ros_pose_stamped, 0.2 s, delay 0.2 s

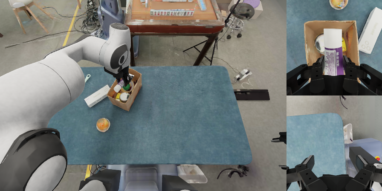R 285 -536 300, -4 2 -100, -100 2 4, 85. L 602 161 200, -21 9 -97, 39 92 0, 37. Camera 246 3 852, 40 4 -92, 9 -100 0
right_pose: {position: {x: 0.2851, y: -0.5357, z: 0.3001}, orientation: {x: 0.699, y: -0.715, z: -0.022, w: 0.005}}
right_gripper: {position: 0.0850}
left_pose: {position: {x: 0.6016, y: 0.1607, z: 0.2003}, orientation: {x: -0.199, y: -0.973, z: -0.024, w: 0.110}}
left_gripper: {position: 0.0367}

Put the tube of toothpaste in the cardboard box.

right_pose: {position: {x: 0.2850, y: -0.5356, z: 0.3001}, orientation: {x: 0.699, y: -0.715, z: -0.022, w: 0.005}}
left_pose: {position: {x: 0.6045, y: 0.1589, z: 0.1561}, orientation: {x: -0.197, y: -0.973, z: -0.021, w: 0.114}}
left_gripper: {position: 0.0001}
